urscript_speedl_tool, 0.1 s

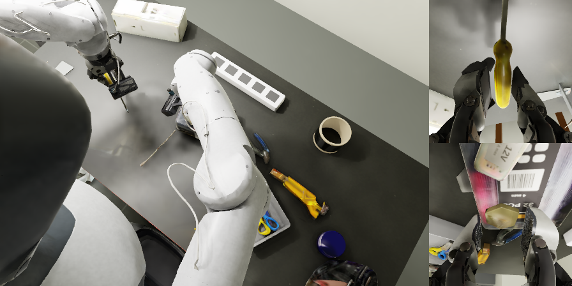R -4 894 392, 16 99 -6, 39 0 92, 47. L -296 841 508, 0 100 0, -85 0 -52, 18. Camera 961, 0 94 35, 100 0 0

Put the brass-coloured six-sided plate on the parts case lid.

speedl(in_tool([-0.010, 0.003, -0.016, 0.00, 0.01, 0.03]), a=5) # right
rq_move(155) # right
speedl(in_tool([0.000, 0.000, 0.000, 0.00, 0.00, 0.00]), a=5) # left
rq_move(255) # left
